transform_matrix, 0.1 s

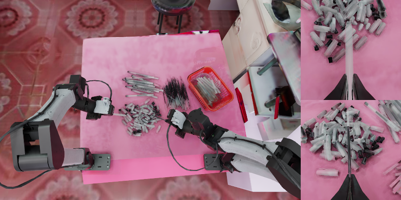R 176 -49 54, 33 75 -58, 92 -39 2, 1. L 211 222 66, -8 -60 -80, -99 12 0, 9. Camera 0 40 862, 33 -1 -94, 0 -100 1
right matrix: 0.214 0.921 0.325 0.176 0.539 -0.389 0.747 -0.049 0.815 0.016 -0.579 0.054; gripper: 0.001
left matrix: -0.097 -0.992 -0.077 0.211 -0.793 0.124 -0.597 0.222 0.602 0.003 -0.799 0.066; gripper: 0.009

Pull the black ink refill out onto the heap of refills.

right matrix: 0.324 0.771 0.548 0.194 0.426 -0.636 0.644 -0.068 0.845 0.024 -0.534 0.058; gripper: 0.000
left matrix: -0.097 -0.992 -0.076 0.212 -0.793 0.124 -0.597 0.222 0.602 0.002 -0.799 0.066; gripper: 0.000
